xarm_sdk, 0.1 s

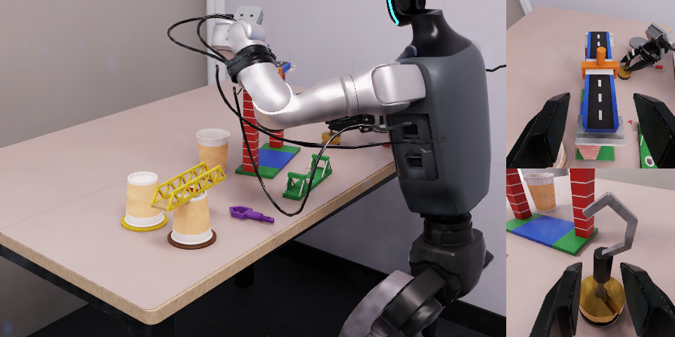R 300 -200 51, 72 67 -18, 68 -74 0, 33. L 332 45 237, 24 -87 -42, -96 -27 2, 56. Camera -489 1169 564, 55 -75 -37, -80 -60 1
right.set_servo_cartesian([300.2, -200.0, 51.1, -179.9, -79.8, 42.6])
right.set_gripper_position(342)
left.set_servo_cartesian([332.4, 45.2, 236.7, 177.8, -64.9, -72.3])
left.set_gripper_position(581)

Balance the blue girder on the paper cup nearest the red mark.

right.set_gripper_position(356)
left.set_servo_cartesian([335.1, 36.9, 225.8, 177.9, -64.9, -72.4])
left.set_gripper_position(591)
